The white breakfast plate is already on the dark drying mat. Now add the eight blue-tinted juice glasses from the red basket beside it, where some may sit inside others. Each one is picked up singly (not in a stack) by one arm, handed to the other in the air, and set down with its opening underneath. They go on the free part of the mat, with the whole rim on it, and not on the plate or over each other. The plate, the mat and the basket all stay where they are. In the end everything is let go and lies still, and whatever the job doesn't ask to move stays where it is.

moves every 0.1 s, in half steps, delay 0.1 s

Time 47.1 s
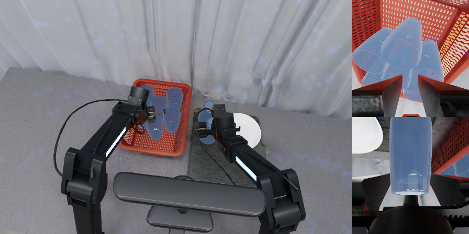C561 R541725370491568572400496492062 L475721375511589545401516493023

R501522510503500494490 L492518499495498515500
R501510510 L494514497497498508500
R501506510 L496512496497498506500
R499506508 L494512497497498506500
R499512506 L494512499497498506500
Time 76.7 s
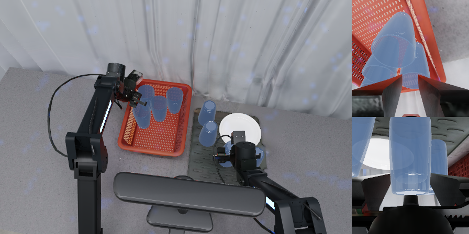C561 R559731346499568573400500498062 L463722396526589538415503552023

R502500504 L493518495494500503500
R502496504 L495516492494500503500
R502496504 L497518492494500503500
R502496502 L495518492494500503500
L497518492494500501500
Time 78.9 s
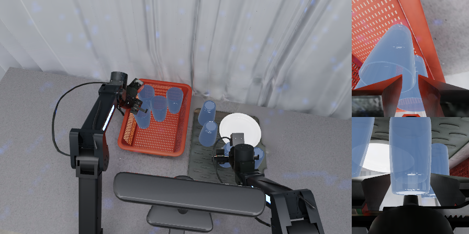C561 R559735347499567574400500499062 L462734395525590536415503552023

R500510500 L500514502
R498506498 L500510502
R498504498 L500504504
hold
hold
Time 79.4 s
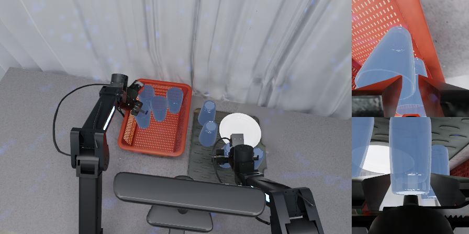C561 R559736347499567574400500499062 L462737395525590536415503552023

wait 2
R500502500500500500522 L500498502500500500477
R500502500500500500522 L500500500500500500477
R500502500500500500518 L500500498500500500491
R500504496 L502500498500500500495
R500504496 L500500498500500500495
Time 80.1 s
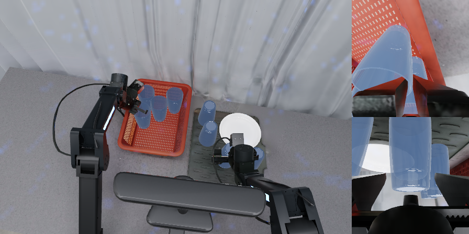C561 R559735347499566575400500499081 L462736395525590537415502552007

R502504496 L500500498500500500495
R502504498
hold
hold
hold
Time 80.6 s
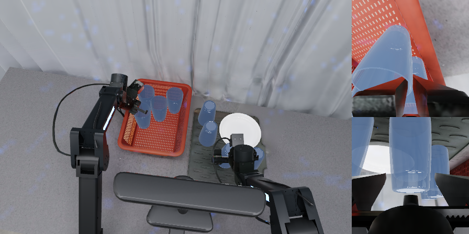C561 R559736347499567574400500499081 L462736395525590537415502552007

hold
R500492500 L498490496
R500484498 L495482494
R498466500 L491454489
R498454504500500502500 L489428487
R496446502501500510500 L488408483504500496495
R492444499500500516500 L490402481501498492495
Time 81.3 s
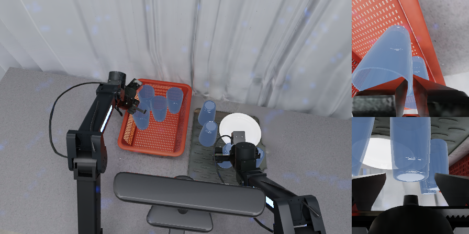C561 R559730347499567574400500499081 L461729392525590535415503553007

R486448499501500524500 L505416473496498484495
R484454500499502530500 L519432470494496477495
R482464500500502536500 L537454470490494467495
R480466502500502540500 L545466471490492459495
R478468502502500542500 L549472473489490455495
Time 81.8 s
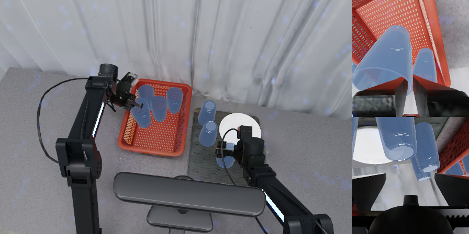C561 R557719347485565574403476501081 L465714384540587530415522548007

R476464504502500542500 L552472476489490455495
R476462504504500542500 L552468478491490455495
R476462504505502544500 L554468478491490453495
R478460504505502544500 L556466478491490453495
R478462504502502542500 L556466478491490453495
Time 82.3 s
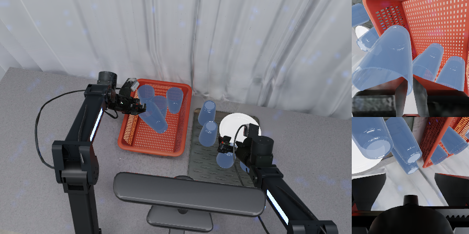C561 R553714347468557576414449502081 L474712377562575525423552537007

R478462504502500542500 L554464478491490453495
R478462502504500542500 L554464480491492453495
R480462502504500542500 L556462480491492453495
R480460502504500542500 L554462478491492453495
R480460504504502542500 L554460478491492453495
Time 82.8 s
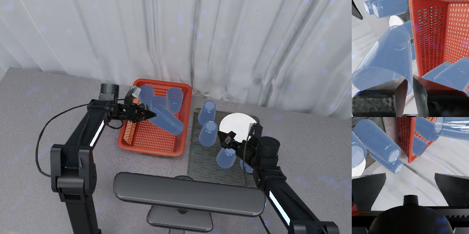C561 R548708348453544577435424503081 L485709370581554524442578522007

R480462502504502542500 L552458478493492452495
R480462504502500542500 L552456478493492452495
R480458504504500542500 L550456481493492452495
R482458502504500542500 L550454481493492452495
R482460502504500542500 L548454479493492452495
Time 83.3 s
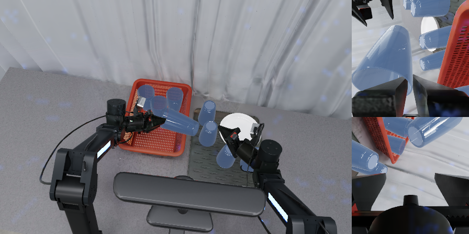C561 R544700348443524579466406504081 L498706362593524528473596506007

R480460502504500540500 L544454479495492456495
R478460502504500540500 L538460482496492462495
R466462506504500534500 L527464491499492470495
R461466510503500530500 L518468496499492476495
R457474513502502520500 L508476501503494486495
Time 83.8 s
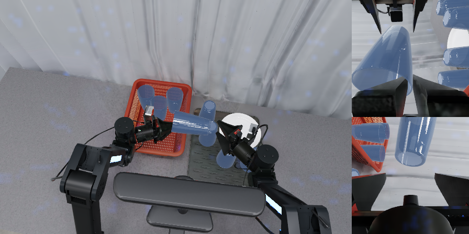C561 R538695349440508580491400503081 L507701357595503530497600498007

R461478516503502514500 L500480504505494491495
R467482513505502508500 L498484504506496495495
R473488513 L500486504506498497495
R477490510 L501488506506498497495
R481490508 L501488506506498497495
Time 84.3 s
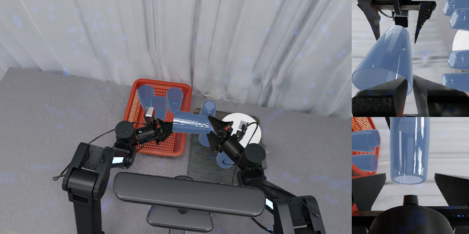C561 R529692353440502580499400502081 L507700356595499532502600498007

R485492508 L498490504
R485494506 L500494502
R490496505
R490496505
R488496505
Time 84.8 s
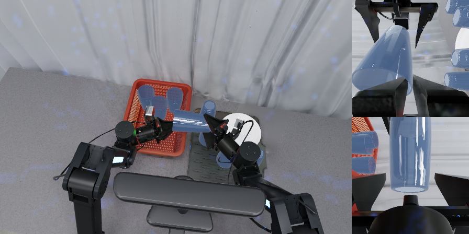C561 R526692354441502580499400502081 L507699357595498533503600500007

R488496503
R494496503
R498498502
hold
R498496500
R498496500
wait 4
R500498500500500502460
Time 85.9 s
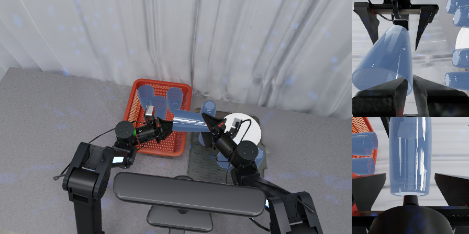C561 R525691354440502580499400502081 L507699357595497533503600500007

R500498500500500502460
R500498500500500500460
R500500500500498500460
R500500500500500500460
R500500500500500500460
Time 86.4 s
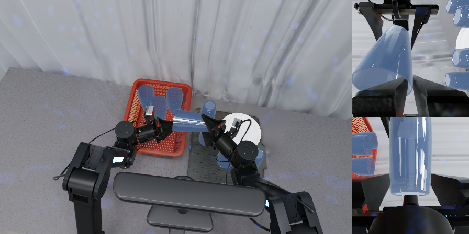C561 R525691354440502580499400502062 L507698357595497533503600500007

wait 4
R502500500 L494500501500500500518
R506500499 L488500501500500500518
R514500499 L472502503498500502513
R520498496500498498490 L454504507498500504500
R525500493501498490490 L447510512499500512500
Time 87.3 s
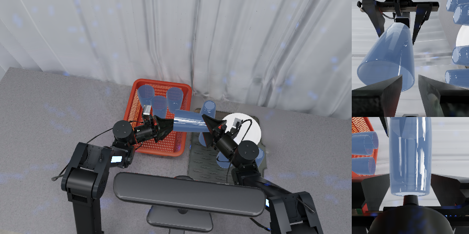C561 R526692354440502580499400502062 L504698358594497534503600500023

R525502493502498482490 L447514516498500518500
R517508492501496472490 L458520521499500526500
R509510493500494464490 L468528525497500532500
R503508494502494458490 L479534526498500538500
R501512494501494454490 L483536528496498543500
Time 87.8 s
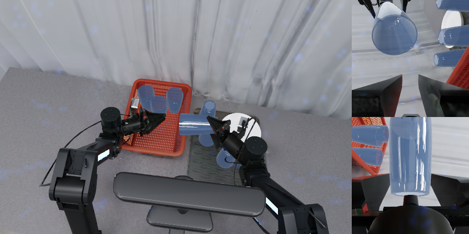C561 R531693353440516579477403503062 L493701365592517535482598501023

R504516496501496454490 L483538530497496545500
R506516495501496452490 L481538528499496544500
R503514494501494452490 L481538528499496544500
R501512494501494452490 L483540528497496545500
R504512496501496454490 L483538528497496545500
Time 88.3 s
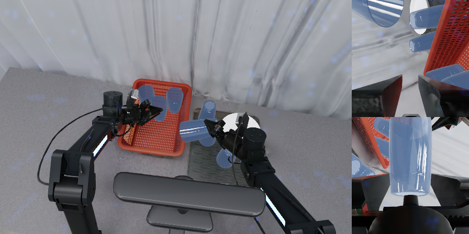C561 R532695352446536576447415502062 L489706374581543540453588500023

R504512496503496453490 L483536528496496543500
R506512495503496453490 L481536528496496543500
R506510495501494452490 L481536528496496543500
R506516497501494452490 L481536528495496545500
R506524497501496454490 L479536528495496545500
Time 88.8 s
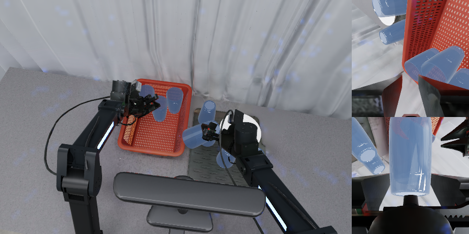C561 R533698351459553574420440499062 L485712382560568543426567497023

R506542495501496454490 L479536528494494543500
R508552497501496452490 L479534528496494543500
R508562499503496451490 L479534526496496543500
R508574497501496454490 L477532527496496543500
R506546501503498472490 L483524514495496529500
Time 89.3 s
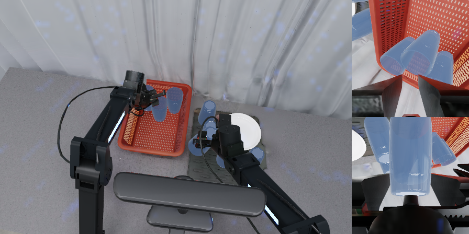C561 R533709349478566572404473495062 L481717391533583545408539494023

R506540503503498476490 L483524512495496527500
R505546506505498473490 L484524518495496529500
R504548502501500476490 L483524514495496527500
R504540504502500484490 L487524507494498523500
R505530506505500489490 L489518507496498519500
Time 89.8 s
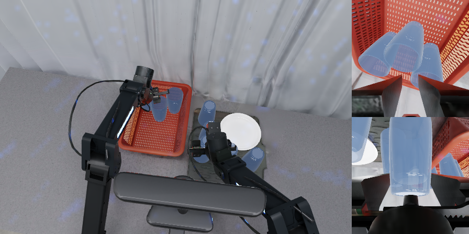C561 R534722349490570571401494492062 L478721397512588545402518491023

R502530504505500489490 L490518505496498517500
R502524504503500492490 L492516503495498515500
R502514504503502494490 L492514499495500511500
R502512504 L492514499495500509500
R502512504 L494512499497498506500
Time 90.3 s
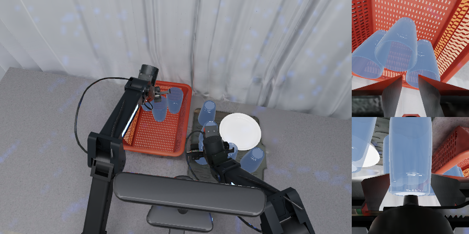C561 R534728349493570571400499491062 L477722399503589545401508491023

R502514502 L494514499497498508500
R502514502 L496512498497498506500
R502512502 L496514498495500507500
R502510502 L494512499495500507500
R502506504 L495512494496500504500
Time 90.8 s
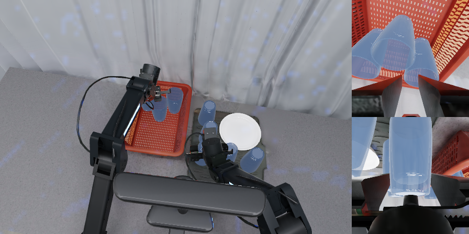C561 R534731349493570571400499492062 L477723400500589546401505490023

R502502504 L497512494
L498508496
R504498502
R504498502 L498504496
L498504496
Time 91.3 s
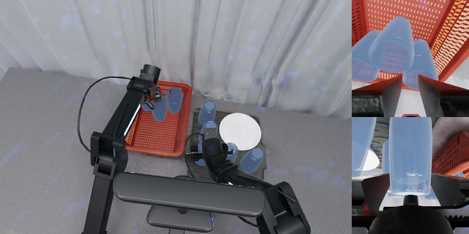C561 R534732349494569572400499492062 L476724400499589545401504490023

L498502498
hold
hold
hold
hold
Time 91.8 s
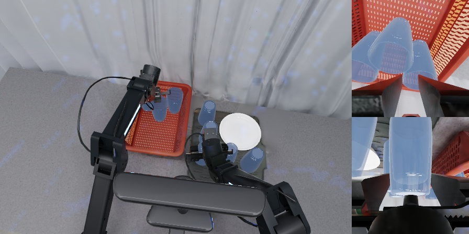C561 R534732349494569572400500492062 L476724399499590544401503490023

R500506500 L500522500
R500514500 L500536500
R500516500 L502538502
R500512500 L503518506
R498508502 L501514506
R500510500 L501518506
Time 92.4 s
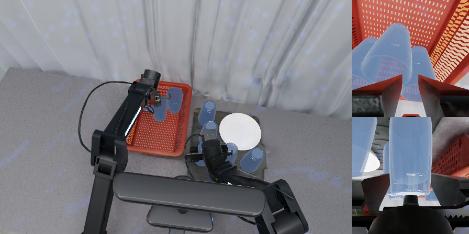C561 R534734349494569572400500492062 L476731399498590544401503490023

R500510500 L502520504
R500510500 L502518504
R500508500 L500518502
R500508500 L500516502
R500508500 L500518504
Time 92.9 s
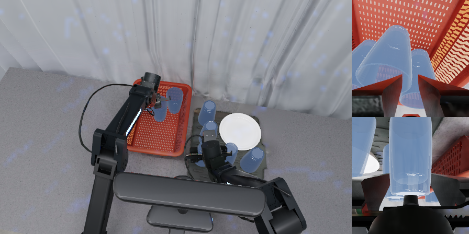C561 R534736349494569572400500492062 L476735399498590544401503490023

R500508500 L502512504
R500506500 L502508502
hold
hold
hold
R500502500500500498522 L500502502500500500477
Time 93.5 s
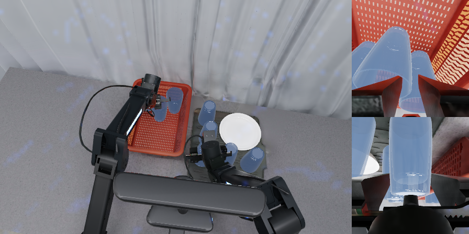C561 R534737350494569572400500492062 L476736399498590544401503490023

R500500500500500498522 L500502502500500500477
R500500498500500500518 L500502500500500500491
hold
hold
hold
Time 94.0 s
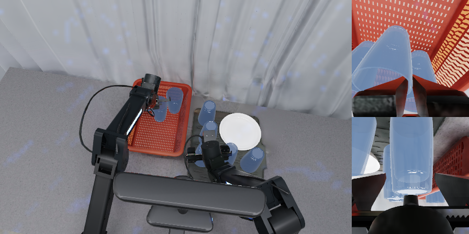C561 R534737350495569572400500492081 L476736399498590544401503490006

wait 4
R500486500 L500490498
R500472500 L501480494
R500456502500500504500 L500456484
R500450500501500506500 L499430476
R502446500499500514500 L505402471502500496496
R504446500498502520500 L509394467501500492496
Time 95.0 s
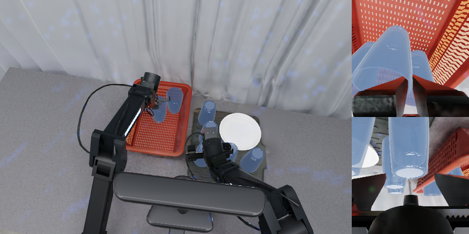C561 R534728349492568572400498491081 L476730396498590543401503490006

R506454501499504528500 L514412462500500482496
R504462502500504534500 L518428462501502476496
R504468500498506540500 L526450463500504466496
R504470500498506542500 L533462466502504458496
R504468502500504542500 L533466470503504453496
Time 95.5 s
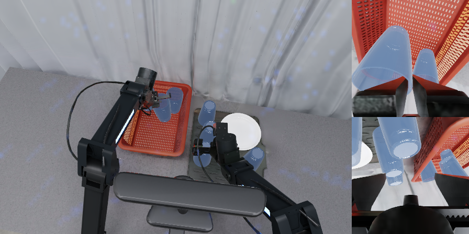C561 R535718349475565572405470495081 L481715386517589542403522492006

R502466504502504542500 L535466472505504451496
R500466502502504542500 L537462474505506449496
R502464502502504542500 L539460474505506449496
R502464504502504542500 L539460474505506449496
R502462504502504542500 L539460474505506449496
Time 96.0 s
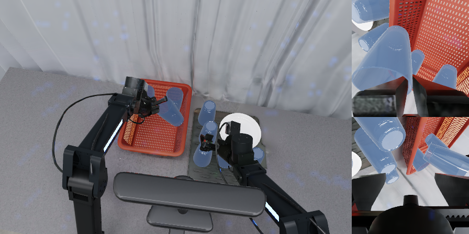C561 R536712349459553574419441498081 L487712378548578540417555494006

R502462504502504542500 L539458472505508449496
R504462504502504542500 L537456472507508449496
R504462502502504542500 L537454472507508449496
R504462502502504542500 L537454472507508449496
R504460504502504542500 L537454470507508449496
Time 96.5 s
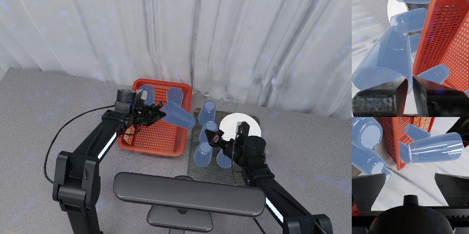C561 R537707348448539576441420501081 L494710371572558539439579495006

R506460503502504542500 L537452470507508449496
R506462503502504542500 L535450470507508449496
R506462501502504540500 L535448470507508449496
R506460501502504540500 L533450468507508451496
R506462501502504542500 L533452468507510451496
